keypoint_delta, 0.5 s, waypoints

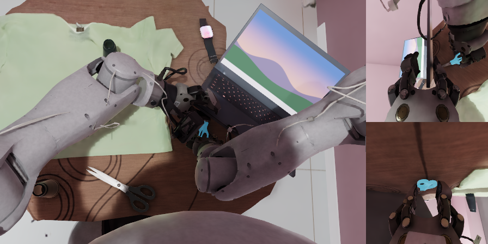R 201 801 125, 4 88 48, -100 5 1, 47. L 192 658 166, 94 31 -15, -35 79 -51, 33. Camera 831, 18 96 20, 98 -18 0

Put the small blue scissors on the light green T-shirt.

R498467483456502499543498498 L500500500502496502499504498
